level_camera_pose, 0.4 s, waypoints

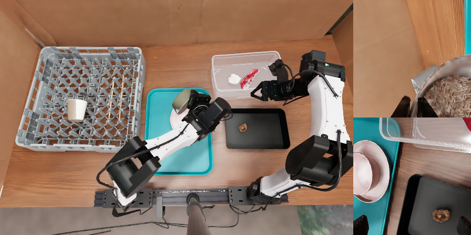R 294 702 329, -50 84 22, 87 46 20, 68. L 44 741 356, -22 42 88, -27 84 -47, 8. Camera 914, -3 95 32, 100 3 0
R574676332450584522587546520068 L511685339478542588473584453008

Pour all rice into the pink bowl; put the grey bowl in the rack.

R574676332450584522586546520068 L513687334469525592456582463000
